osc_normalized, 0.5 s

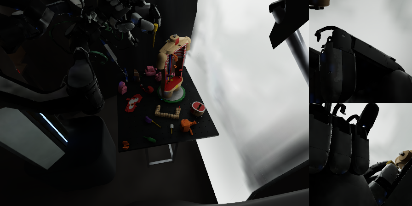R 410 -50 450, 76 -52 -38, -63 -50 -59, 51, tips 50 117 76, 54 42 81, 28 80 14, 41 79 -2, 54 79 -14. L 488 39 369, 34 -86 37, 93 36 0, 11, tips 40 -91 71, 38 -53 74, 23 -73 15, 37 -72 0, 53 -72 -12. Camera 352 -564 630, 14 64 -76, 97 -23 -2

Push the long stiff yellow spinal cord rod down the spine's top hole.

[0.000, 0.001, 0.003, -0.005, 0.002, -0.006, -0.21, 0.000, 0.000, 0.000, 0.000, 0.000, 0.000, 0.000, 0.000, 0.000, 0.000, 0.000, 0.000, 0.000, 0.000, 0.000, 0.222, 0.040, 0.160, -0.134, -0.067, 0.067, 1.00, 0.000, 0.000, 0.000, 0.000, 0.000, 0.000, 0.000, 0.000, 0.000, 0.000, 0.000, 0.000, 0.000, 0.000, 0.000]
